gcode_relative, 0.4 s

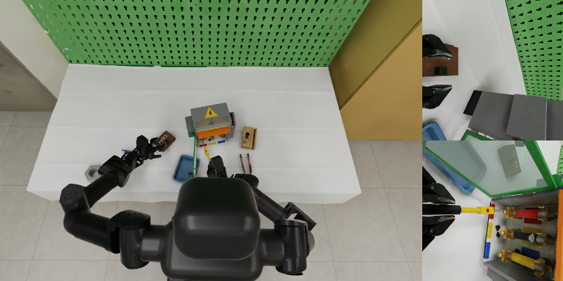R 391 5 92, 70 30 -65, 40 -92 0, 16. L 515 288 96, 72 -55 -43, -61 -80 0, 41. Camera -21 12 1269, 43 0 -90, 3 -100 1

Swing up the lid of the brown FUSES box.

T1 G91 G1 X-15.0 Y-27.9 Z-2.1 A0.3 B-0.2 C-1.2 S0.4
T2 G91 G1 X0.0 Y0.0 Z0.0 A0.0 B0.0 C0.0 S42.1
